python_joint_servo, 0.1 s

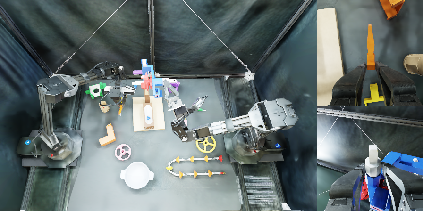R joints 4 4 23 -116 88 -154, 155 -53 386, 87 31 37, 38 3 -92, 24. L joints 48 27 3 -20 87 145, 217 174 57, -54 4 -84, 5 100 1, 12. Camera -251 -6 1043, 43 -2 -90, -2 -100 2
right.servo_j([0.078, 0.076, 0.410, -2.016, 1.542, -2.692])
right.gripper.move(0.024)
left.servo_j([0.834, 0.468, 0.047, -0.344, 1.523, 2.532])
left.gripper.move(0.012)

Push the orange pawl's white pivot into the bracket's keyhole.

right.gripper.move(0.018)
left.servo_j([0.836, 0.433, 0.024, -0.346, 1.551, 2.517])
left.gripper.move(0.000)
